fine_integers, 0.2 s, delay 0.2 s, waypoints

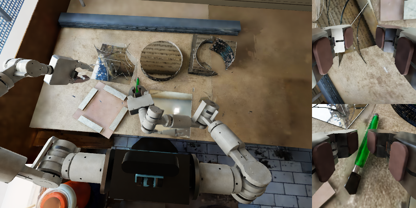R 526 166 21, 74 28 -61, 33 -94 -3, 26. L 558 475 132, 44 -27 -86, -73 45 -51, 51. Camera 68 -9 1088, 31 2 -95, 8 -100 1
52622,16587,2103,-26321,-4297,-12918,2633,55754,47454,13229,-13644,24430,-6714,5124

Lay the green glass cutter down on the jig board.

52566,16649,1772,-26317,-4318,-12920,2784,55394,47649,12723,-13679,24388,-6731,5050
